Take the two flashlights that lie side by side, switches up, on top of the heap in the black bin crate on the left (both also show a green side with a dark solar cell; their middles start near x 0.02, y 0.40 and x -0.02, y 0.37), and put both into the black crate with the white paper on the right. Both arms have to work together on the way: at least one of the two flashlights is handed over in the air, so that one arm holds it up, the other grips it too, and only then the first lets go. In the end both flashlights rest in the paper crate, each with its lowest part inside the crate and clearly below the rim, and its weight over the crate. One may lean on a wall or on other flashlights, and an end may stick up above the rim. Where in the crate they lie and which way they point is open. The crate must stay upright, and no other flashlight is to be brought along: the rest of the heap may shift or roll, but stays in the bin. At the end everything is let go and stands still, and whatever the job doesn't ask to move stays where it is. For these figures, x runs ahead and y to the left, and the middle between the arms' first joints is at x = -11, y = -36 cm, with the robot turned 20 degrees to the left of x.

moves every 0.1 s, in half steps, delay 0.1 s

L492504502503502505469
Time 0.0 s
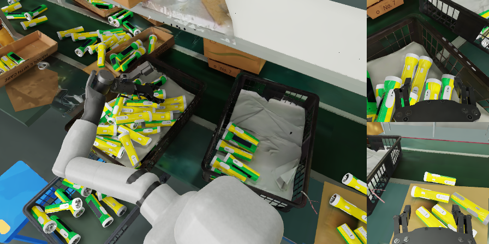C557 R656703255534527590594498465072e565724188 L478707421576559527533501405073e409682326

L484510504504502511469
L465520508508504523479
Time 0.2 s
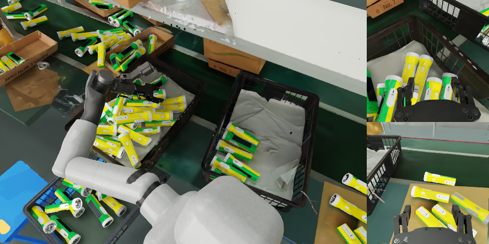C557 R656703255534527590594498465072e565724188 L477708421574561527532503405055e409682326

L451528511514508533495e489460501
L440534515516508541500e487452501
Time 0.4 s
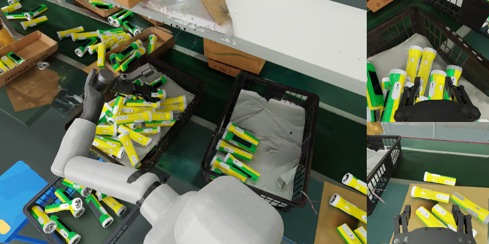C557 R656703255534527590594498465072e565724188 L473710422569567528529509405043e409679326

L431542516516508549500
L431542516516510549500
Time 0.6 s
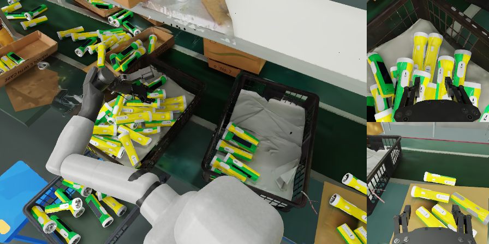C557 R656703255534527590594498465072e565724188 L466714423558575531525520405042e408675326

L435538515516512546500
L441536512516510541500
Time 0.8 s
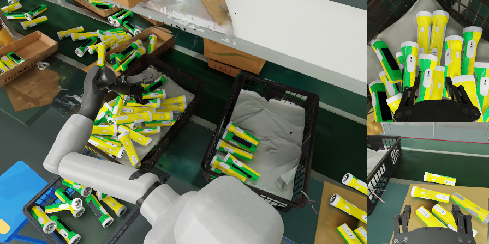C557 R656703255534527590594498465072e565724188 L457719426543584534514531406042e407672326

L445532512514508538500
L463522507510506526500e495486496
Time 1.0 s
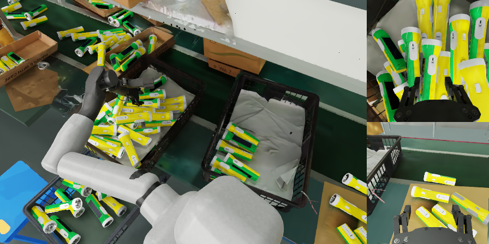C557 R656703255534527590594498465072e565724188 L453722427534586537509536407042e407671326

L477514504507504517500
L487508501502502508500
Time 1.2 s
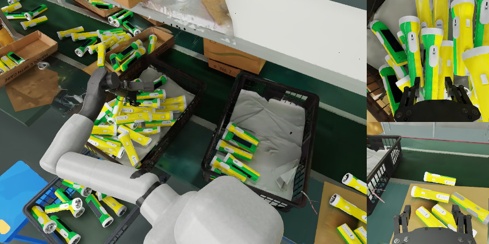C557 R656703255534527590594498465072e565724188 L450724427528588539504540408042e406670325

L496502500
L498500501
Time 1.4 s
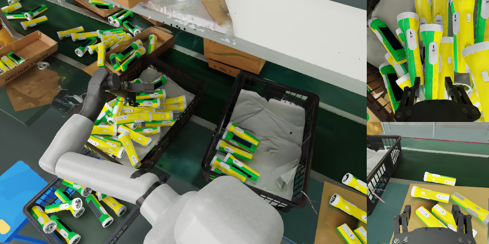C557 R656703255534527590594498465072e565724188 L449725428526588539502540409042e406670325

hold
hold
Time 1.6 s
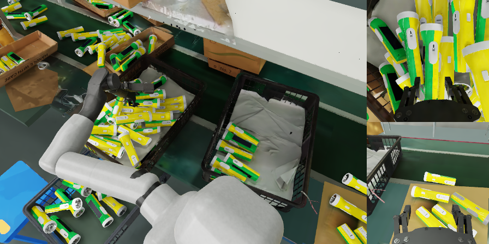C557 R656703255534527590594498465072e565724188 L448725428526588539502540408042e406670325

L508506502502502499500
L517514506504506495500
L535536510507510492500
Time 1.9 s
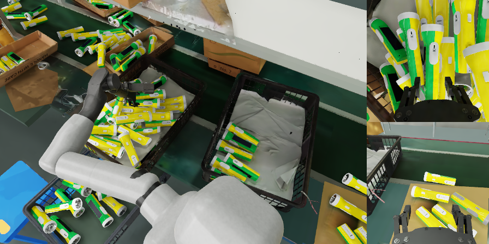C557 R656703255534527590594498465072e565724188 L450726428528587540501542409042e406670325

L548548517508512489500
L542552518504508491500
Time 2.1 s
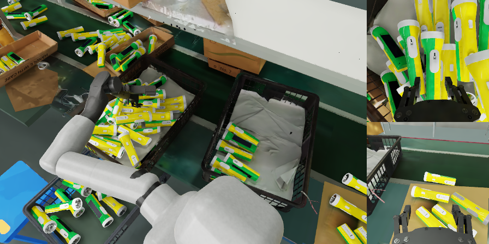C557 R656703255534527590594498465072e565724188 L453729429532585542500544410042e407670326

L530550520
L518540515
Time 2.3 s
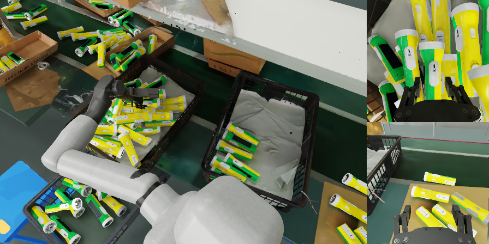C557 R656703255534527590594498465072e565724188 L458735432535584542499545411042e408670329

L514530513e510504517
L511522512
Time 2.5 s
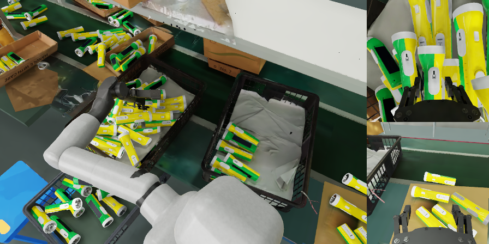C557 R656703255534527590594498465072e565724188 L459738433535584542499545411042e408670330

L511520512
L506514506500502500476
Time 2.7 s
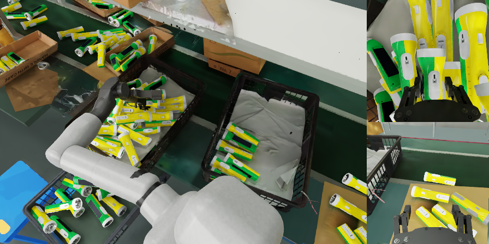C557 R656703255534527590594498465072e565724188 L460739434536584542499545411042e409670332

L498508501500500500476
L496504500500500500485
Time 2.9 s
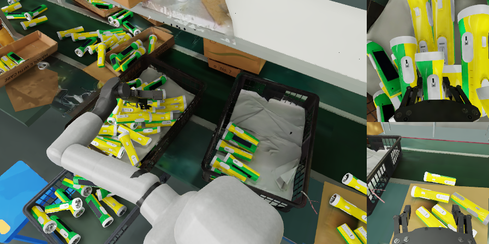C557 R656703255534527590594498465072e565724188 L461740435536583542498545411034e410670333

L496504497498500501486
L496504497498500501486
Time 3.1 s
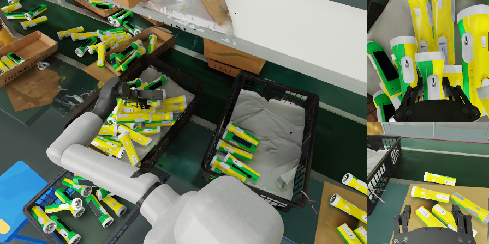C557 R656703255534527590594498465072e565724188 L461740435536583542498546411033e410670333

L496504497500498500486
L497504499
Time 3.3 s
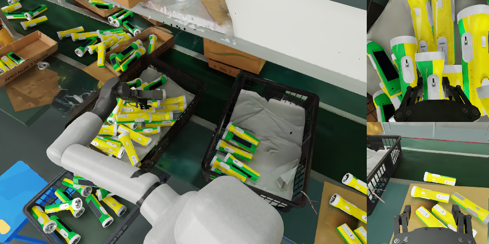C557 R656703255534527590594498465072e565724188 L461740435536583542499545411033e410670333

L497504499
L497504499
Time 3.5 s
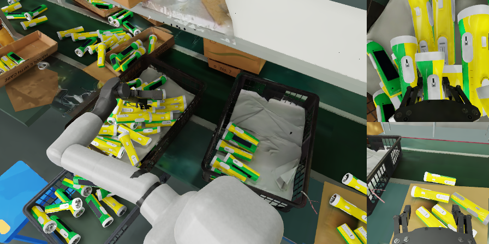C557 R656703255534527590594498465072e565724188 L461740435536583542499546411033e410670333

L497504499
R496498509 L496492493
R493496520501498502500 L495480487
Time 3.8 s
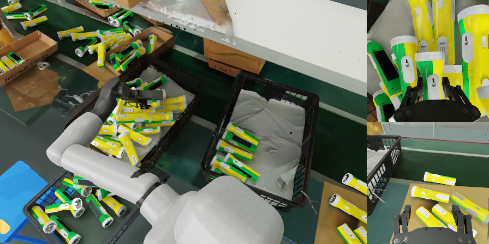C557 R656703255534527590594498465072e565724188 L461740435536583542499546411033e409670332

R486490540499496503500e504488479 L498454480
R481486552499496503500e508484473 L503434477
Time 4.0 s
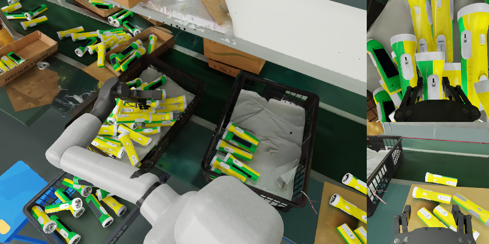C557 R655702258534527590594499465072e565723188 L460738433535584542499545411033e409671331

R469486572496492505500 L516398491
R464482588497492506500 L528372505
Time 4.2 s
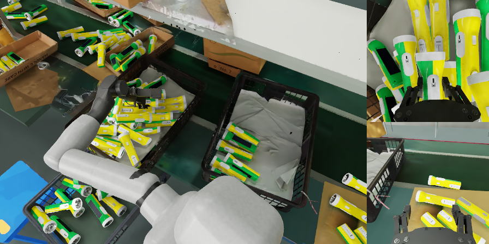C557 R653701265531529591594501467072e567722186 L460729430535585540499543410033e408671329

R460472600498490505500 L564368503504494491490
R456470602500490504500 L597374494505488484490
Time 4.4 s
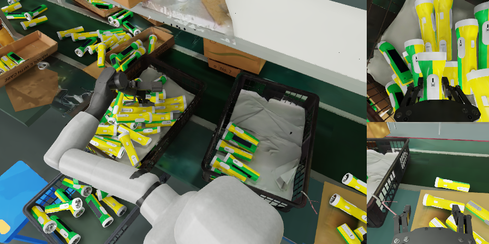C557 R650699272529530591595503469072e569722188 L463720430535584541501543410028e408671330

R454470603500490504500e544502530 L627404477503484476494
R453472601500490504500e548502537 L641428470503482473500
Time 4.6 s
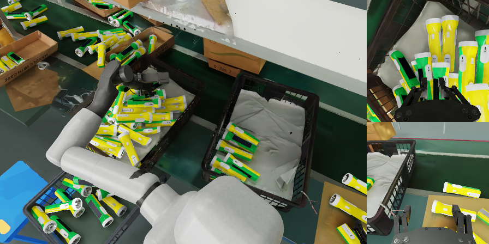C557 R646697282526530592596505471072e573723191 L473709429538582544510543410019e409671332

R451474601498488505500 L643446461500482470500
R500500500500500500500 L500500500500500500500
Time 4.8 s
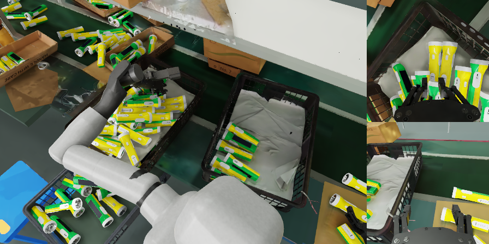C557 R642695292522532592596508474072e577723194 L487703426542577547522541412019e410671334

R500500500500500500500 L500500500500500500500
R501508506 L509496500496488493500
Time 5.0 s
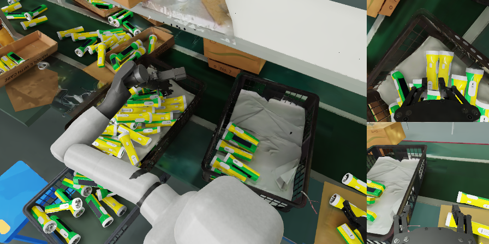C557 R641694293522531593597508475072e579724196 L488703426543577547522541412019e411671335

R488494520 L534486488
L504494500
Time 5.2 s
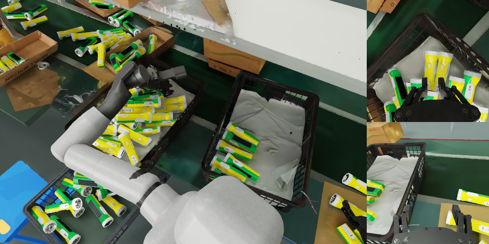C557 R640694295521532592596508475072e579724196 L490702425543577547525540412019e411671335

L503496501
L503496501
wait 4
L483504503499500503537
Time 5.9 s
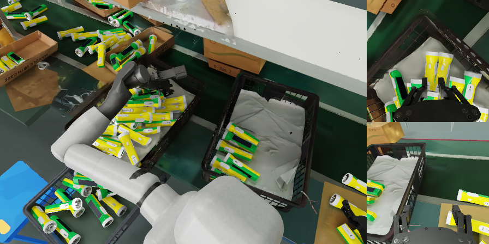C557 R640694295521532592596508475072e579724196 L490702425544577547525540412019e411671335

L465510503496500505537
L424528508489500513526
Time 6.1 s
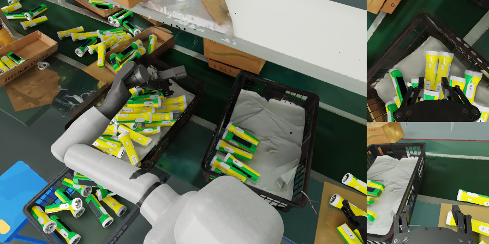C557 R640694295521532592596508475072e579724196 L488703425543578546524540411048e411671334

L391542510484502520508
L365552513481500524500
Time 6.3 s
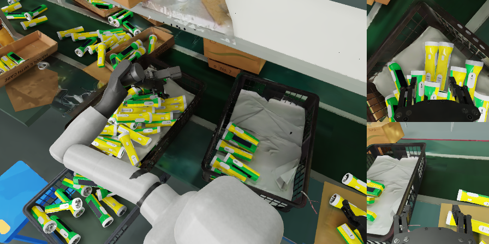C557 R640694295521532592596508475072e579724196 L481705426539582543520538410055e410670334

L355556514480500525500
L361552513480500522500
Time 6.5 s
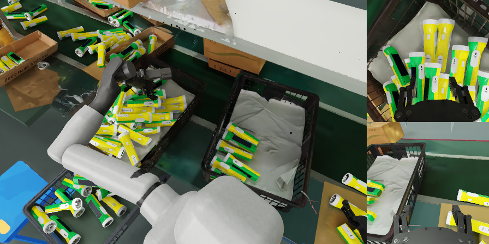C557 R640694295521532592596508475072e579724196 L463712427530589535515532407056e410669333

L372548512482500521500
L411534508486500517500
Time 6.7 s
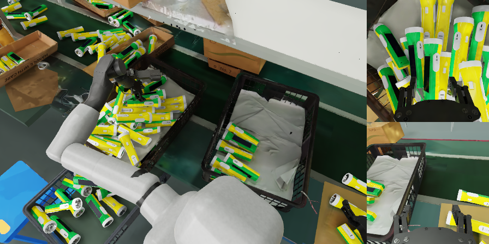C557 R640694295521532592596508475072e579724196 L454716428525592531513529405056e410668334

L441522505491498512500
L476508502496500505500
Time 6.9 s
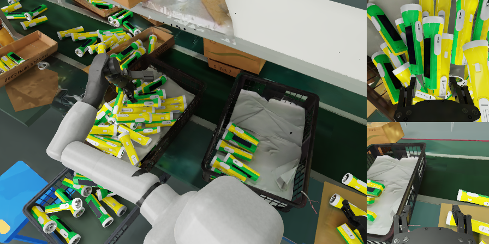C557 R640694295521532592596508475072e579724196 L445719429520594527512525404056e410667335

L491504500
hold
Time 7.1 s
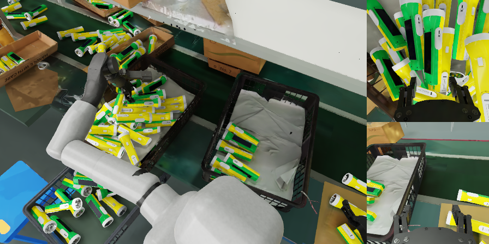C557 R640694295521532592596508475072e579724196 L443719429519595526512525404056e410666335

hold
hold
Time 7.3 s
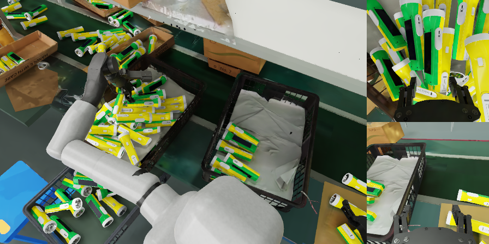C557 R640694295521532592596508475072e579724196 L443719429519595526512524404056e410666335

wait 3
L489508501499498503500
L477518504498496505500
L468540509493494513500
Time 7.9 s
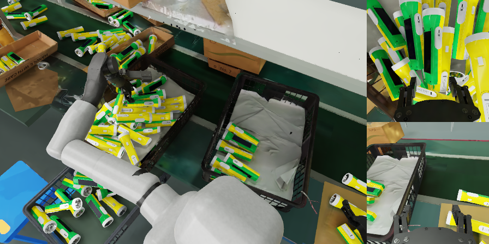C557 R640694295521532592596508475072e579724196 L442721430517595526512524404056e411666336

L465558511487492518500
L480552509488494516500
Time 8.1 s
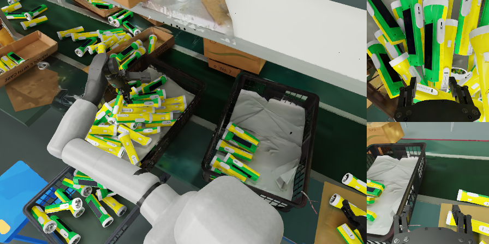C557 R640694295521532592596508475072e579724196 L438726431511597523514521403056e412665338

L491540505491496512500
L498522501494498506500
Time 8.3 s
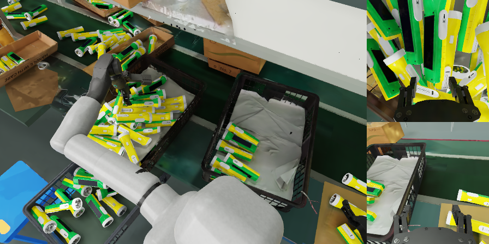C557 R640694295521532592596508475072e579724196 L437730431507598520514519403056e414664341

L498510501
L497502499
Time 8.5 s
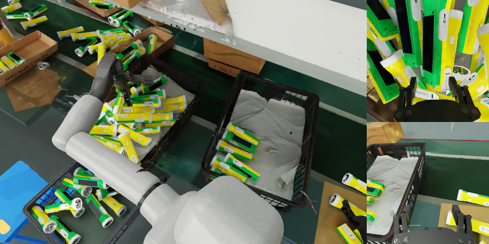C557 R640694295521532592596508475072e579724196 L438731432506598519514518403056e414663341

hold
hold
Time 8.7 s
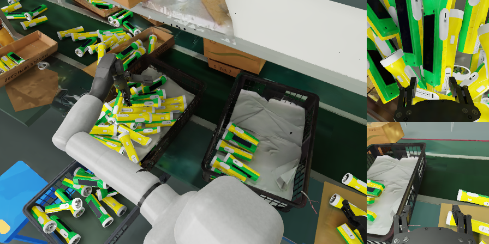C557 R640694295521532592596508475072e579724196 L438731432506598519514518403056e415663342

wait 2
L500510500497500502500
L500518500494500501500
L500524500492500502500
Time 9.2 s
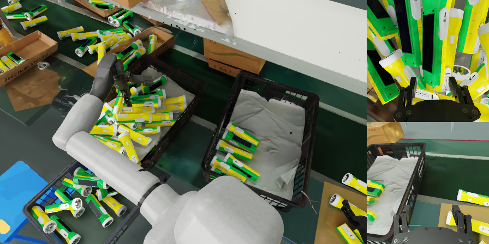C557 R640694295521532592596508475072e579724196 L437732431506598517514516402056e415663342

L498528501490500503500
L499530503489500504500
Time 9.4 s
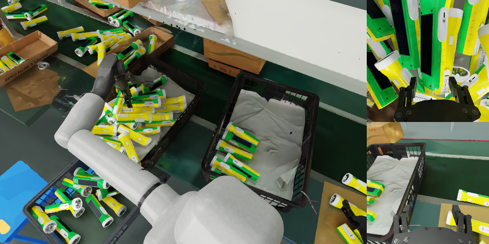C557 R640694295521532592596508475072e579724196 L437734431505599514514513402056e417662344

L499528503489500504500
L498524501490500503500
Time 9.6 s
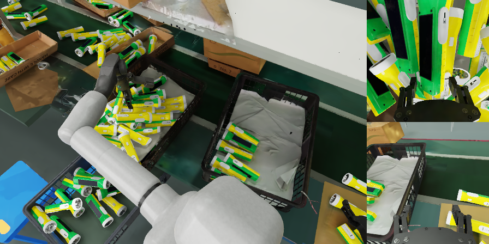C557 R640694295521532592596508475072e579724196 L438738432504600509514509401056e419661348

L497522499493498504500
L497514499495498503462
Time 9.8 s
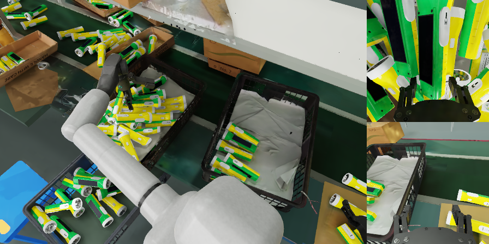C557 R640694295521532592596508475072e579724196 L437740431502600506514506401056e421661350

L500506500498500501462
L500502500500500500471
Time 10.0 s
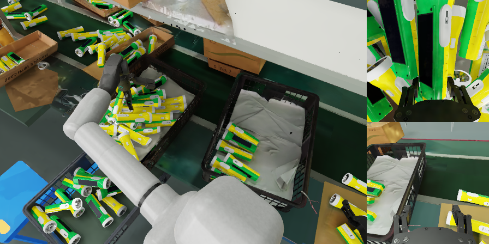C557 R640694295521532592596508475072e579724196 L437741432502600506515505401048e422661350

L500502500500500500471
L500500500500500500471
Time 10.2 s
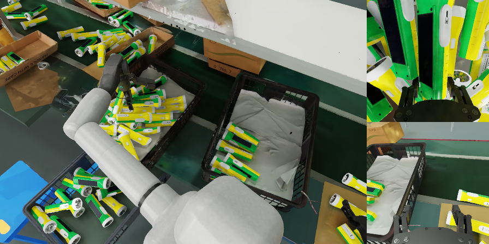C557 R640694295521532592596508475072e579724196 L437741432502600506515505401048e422661350

hold
L500492500503502498490
L501484502507502496490
L504470503514502492490
